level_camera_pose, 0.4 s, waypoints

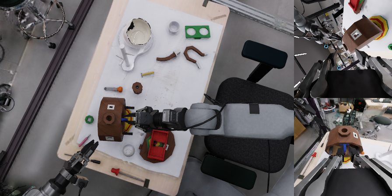R -74 830 33, -80 60 5, 6 -1 100, 18. L -187 803 -56, 59 26 76, -45 89 5, 56. Camera 1037, 1 99 13, 100 -1 0
R482707258420560505506499600018 L453701236559526576455589505056

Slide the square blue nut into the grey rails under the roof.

R487710257407537506506500600018 L453701236559526577455589505056
